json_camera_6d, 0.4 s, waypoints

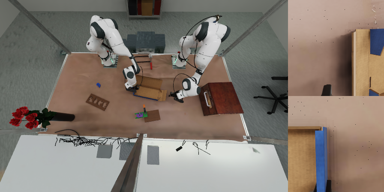R -121 -86 1120, 1 32 95, -97 -23 9, 10. L 319 -4 1051, -49 15 86, -84 -34 -42, 0. Camera 1063, -1 -31 -95
{"right": {"position": [-0.121, -0.086, 1.120], "rotation": [-0.242, 0.919, -0.311, -0.970, -0.226, 0.088], "gripper": 0.010}, "left": {"position": [0.319, -0.004, 1.051], "rotation": [-0.231, 0.928, -0.293, -0.843, -0.341, -0.415], "gripper": 0.000}}

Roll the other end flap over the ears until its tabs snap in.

{"right": {"position": [-0.126, -0.092, 1.123], "rotation": [-0.240, 0.924, -0.298, -0.971, -0.224, 0.087], "gripper": 0.000}, "left": {"position": [0.283, 0.001, 1.082], "rotation": [-0.233, 0.927, -0.294, -0.848, -0.341, -0.406], "gripper": 0.000}}
